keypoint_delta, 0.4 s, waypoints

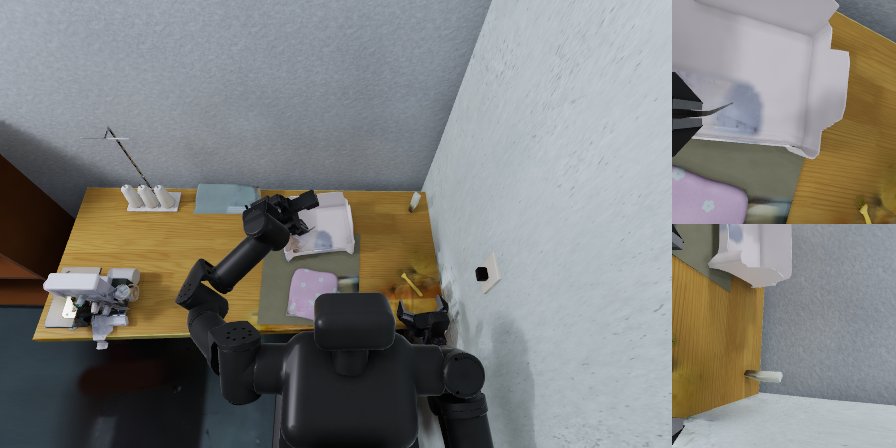R 259 1162 385, -14 24 96, 99 1 14, 107. L -94 1176 613, 42 90 12, 26 1 -97, 7. Camera 1338, 1 88 48, 100 -1 0

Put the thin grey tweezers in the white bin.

L522566507497500497505500485
